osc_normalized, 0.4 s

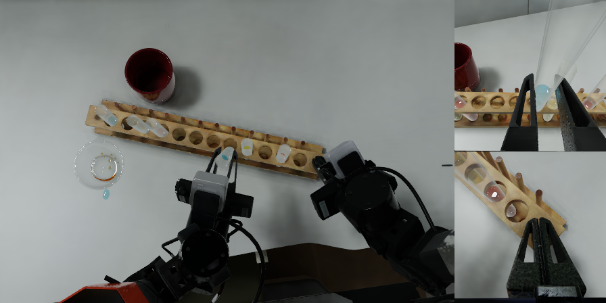R 282 -141 98, 69 32 -65, 42 -91 -1, 0. L 295 10 189, 91 -35 -22, -34 -94 6, 17. Camera 178 23 935, 17 -2 -99, -12 -99 0

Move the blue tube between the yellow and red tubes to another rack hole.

[0.000, 0.000, 0.000, 0.000, 0.000, 0.000, 1.00, 0.049, -0.006, -0.008, 0.009, 0.000, 0.025, 0.95]
